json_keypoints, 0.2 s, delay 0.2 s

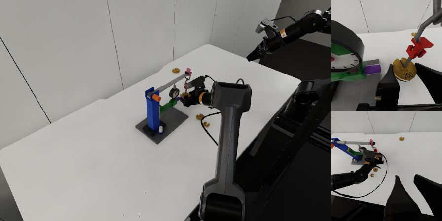R 230 -256 281, 64 15 -76, 12 -99 -9, 36. L 417 -96 57, 86 -12 -49, -14 -99 0, 58. Camera -30 517 686, 50 -52 -69, -72 -69 0
{"right": {"points": [153.3, -273.4, 371.7, 226.6, -228.2, 283.5, 233.2, -283.8, 278.4]}, "left": {"points": [313.9, -81.0, 116.7, 411.7, -134.2, 57.5, 422.6, -57.2, 57.2]}}

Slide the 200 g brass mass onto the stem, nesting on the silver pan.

{"right": {"points": [153.4, -273.4, 371.8, 226.6, -228.2, 283.6, 233.2, -283.8, 278.4]}, "left": {"points": [313.6, -81.3, 105.8, 413.3, -115.0, 45.3, 418.7, -78.3, 45.1]}}
